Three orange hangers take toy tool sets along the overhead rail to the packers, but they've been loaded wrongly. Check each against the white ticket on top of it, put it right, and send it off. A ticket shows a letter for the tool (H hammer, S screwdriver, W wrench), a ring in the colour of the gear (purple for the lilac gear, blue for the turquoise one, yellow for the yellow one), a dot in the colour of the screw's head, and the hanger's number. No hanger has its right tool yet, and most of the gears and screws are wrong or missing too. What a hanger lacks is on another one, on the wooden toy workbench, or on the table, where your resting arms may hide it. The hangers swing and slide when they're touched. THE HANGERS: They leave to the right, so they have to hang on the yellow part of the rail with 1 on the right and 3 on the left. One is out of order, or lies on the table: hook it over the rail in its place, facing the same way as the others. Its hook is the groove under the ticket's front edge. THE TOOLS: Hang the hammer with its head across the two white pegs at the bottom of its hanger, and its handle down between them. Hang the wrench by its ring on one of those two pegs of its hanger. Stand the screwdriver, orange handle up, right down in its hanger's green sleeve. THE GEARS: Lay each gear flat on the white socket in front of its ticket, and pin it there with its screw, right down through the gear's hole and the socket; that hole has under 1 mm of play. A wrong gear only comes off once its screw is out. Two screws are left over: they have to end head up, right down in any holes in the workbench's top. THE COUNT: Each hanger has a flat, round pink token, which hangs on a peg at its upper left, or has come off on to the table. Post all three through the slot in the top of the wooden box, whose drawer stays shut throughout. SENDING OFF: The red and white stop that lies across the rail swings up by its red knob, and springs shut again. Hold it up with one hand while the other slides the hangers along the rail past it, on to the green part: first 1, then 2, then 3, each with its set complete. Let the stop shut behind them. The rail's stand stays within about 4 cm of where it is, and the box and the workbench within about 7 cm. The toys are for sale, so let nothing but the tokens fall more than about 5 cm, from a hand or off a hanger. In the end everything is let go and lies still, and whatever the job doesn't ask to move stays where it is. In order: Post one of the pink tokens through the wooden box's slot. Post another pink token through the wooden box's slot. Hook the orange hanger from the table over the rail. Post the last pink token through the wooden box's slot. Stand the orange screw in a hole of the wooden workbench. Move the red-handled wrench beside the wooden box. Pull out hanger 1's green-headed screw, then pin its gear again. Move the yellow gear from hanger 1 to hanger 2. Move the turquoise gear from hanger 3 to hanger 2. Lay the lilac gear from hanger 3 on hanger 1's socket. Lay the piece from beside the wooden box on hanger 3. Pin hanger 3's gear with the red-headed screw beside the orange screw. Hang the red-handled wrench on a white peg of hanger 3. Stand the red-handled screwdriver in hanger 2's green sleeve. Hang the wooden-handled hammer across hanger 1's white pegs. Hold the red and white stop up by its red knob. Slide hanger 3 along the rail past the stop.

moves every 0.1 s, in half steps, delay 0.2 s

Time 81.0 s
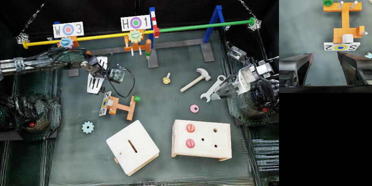C569 R560688323423562486455432442064 L462724347521598499521496598047

L508500501
L506500502
L506498502
L506500502
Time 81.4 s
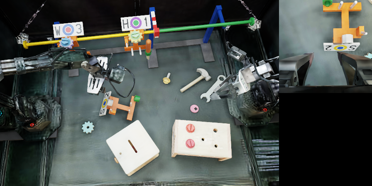C569 R560688323423562486455432442064 L462724347522598499521497598047

L506500502
L506500502
L506500502
L506500502
L506498502
L506498500
L506498500
L504498502
L504498502
L504498502
L504498502
L504498502
L504498502
L504498502
L504498502
L504498502
L504498500
hold
L507506484498500498494
L509514467498500498494
L510520453
L512520443496500500500
L510520445
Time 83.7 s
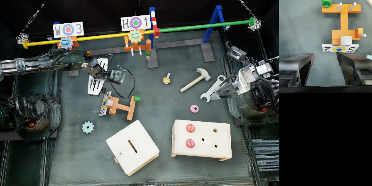C569 R560688323423562486455432442064 L463726343522597498520497598042

L508520450
L507514462
L506518474
L505522482
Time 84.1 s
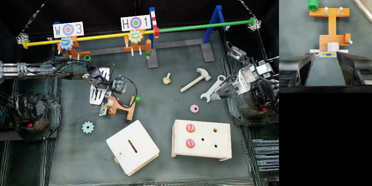C569 R560688323423562486455432442064 L464729335522597497520499598042

L503524484
L505520488
L503520492
L502518494
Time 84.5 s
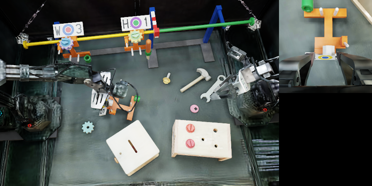C569 R560688323423562486455432442064 L465732333522597497520499598042

L505518492
L503516492
L503510492
L502504494
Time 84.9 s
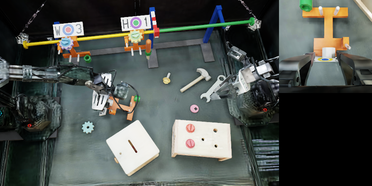C569 R560688323423562486455432442064 L465735333522597497519498598042

L500504494
L502502494
L502502494
L500502494
L502500494
L502500494
L500502494
L502500494
L502502494
L502500494
L501502492
L502500494
L502500494
L503500492
L500502494
L500502494
L502500494
L503500492
L502500494
L500502494
L500502494
L502500494
L502500494
L501502492
L499502488
L499502488
L501500490
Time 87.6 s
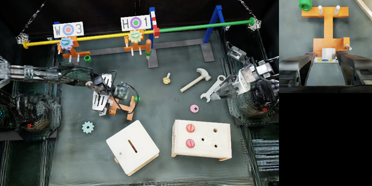C569 R560688323423562486455432442064 L465736333522598497520499598042

L502498494
L502498494
L500498494
L502498494
L502498494
L502500494
L502500494
L502498494
L500498494
L502498494
L502498494
L500500494
L502498494
L500498494
L502498494
L502498494
L500498494
L502498494
L500500494
L502498494
L502498494
L502498494
L502498494
L502500494498500498460
L502500494498500498460
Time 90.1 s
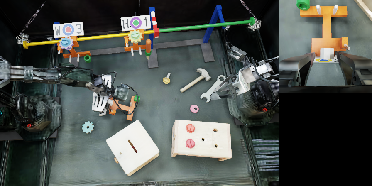C569 R560688323423562486455432442064 L465736333522598497520499598042

L500498496498500498472
L502498496500502498475
L502498496500500498474
L502498496500500498474
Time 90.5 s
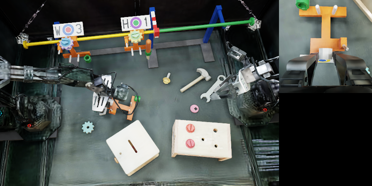C569 R560688323423562486455432442064 L465736332522597496520499598026

L502498496
L500500496
L502498494
L502498496
L500498496
L500498496
L502498496
L500500496
L502498496
L500498496
L500498496
L502498496
L502498496
L500498496
L500498496
L502498496
L500498494
L500498496
L502498496
L500500496
L502498496
L500498496
L500498496
L502498498
L500498496
L502484498
L500470498
L502458498
L508450499
L514444499500500494490
L514442501500500494490
